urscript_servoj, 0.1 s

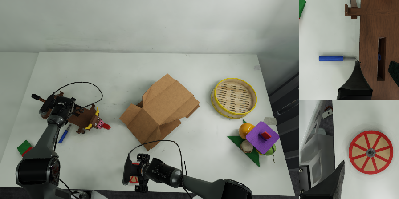R joints 67 99 -55 13 35 -31, 115 42 52, 1 32 -95, 100 -3 0, 99. L joints 4 100 -73 25 59 -79, 365 403 106, 14 38 -91, 94 -34 0, 51. Camera 62 -21 943, 42 2 -91, 2 -100 -2
servoj([1.1665, 1.7232, -0.9606, 0.2334, 0.6040, -0.5437]) # right
rq_move(1) # right
servoj([0.0688, 1.7518, -1.2746, 0.4424, 1.0213, -1.3735]) # left
rq_move(125) # left

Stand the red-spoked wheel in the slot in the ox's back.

servoj([1.1725, 1.7916, -0.9555, 0.2699, 0.5185, -0.5732]) # right
rq_move(0) # right
rq_move(127) # left
